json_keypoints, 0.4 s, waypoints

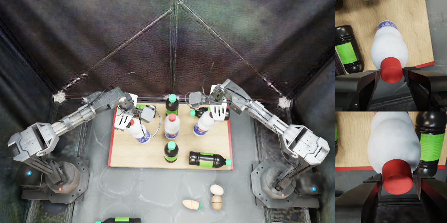R 248 -178 232, 0 3 -100, 100 1 0, 31. L 206 175 230, -3 -3 -100, -96 27 2, 30. Camera -212 6 1238, 42 1 -91, 2 -100 0
{"right": {"points": [248.3, -181.2, 352.2, 222.8, -178.1, 232.2, 273.6, -177.7, 232.2]}, "left": {"points": [209.0, 179.1, 350.3, 181.5, 182.0, 230.9, 230.0, 168.6, 230.0]}}

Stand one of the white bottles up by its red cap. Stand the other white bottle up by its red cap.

{"right": {"points": [241.5, -143.3, 381.4, 220.4, -131.1, 261.8, 260.9, -147.7, 261.0]}, "left": {"points": [205.0, 138.6, 382.5, 185.7, 146.7, 262.3, 221.0, 121.4, 262.8]}}
